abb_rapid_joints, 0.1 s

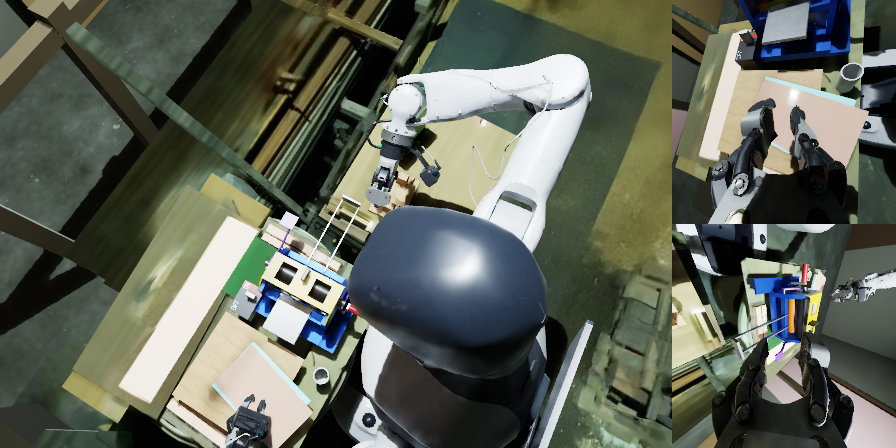R joints -90 20 72 -110 -121 14 -68, 256 -276 285, -18 75 -64, -3 64 77, 43. L joints 138 25 -80 -105 55 0 45, 281 286 170, 29 -79 -54, -95 -17 -27, 18. Camera 150 125 1337, 15 -27 -95, -87 -50 0
T_ROB_R: MoveAbsJ [-90.1,19.9,72.3,-109.5,-120.9,14.1,-67.7], vmax, fine, tool0;
T_ROB_R: g_MoveTo 43.2;
T_ROB_L: MoveAbsJ [138.3,25.0,-80.4,-105.0,55.4,0.4,45.3], vmax, fine, tool0;
T_ROB_L: g_MoveTo 18.5;

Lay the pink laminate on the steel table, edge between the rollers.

T_ROB_R: g_MoveTo 44.0;
T_ROB_L: MoveAbsJ [130.9,16.8,-65.7,-108.6,65.8,19.6,44.8], vmax, fine, tool0;
T_ROB_L: g_MoveTo 27.2;
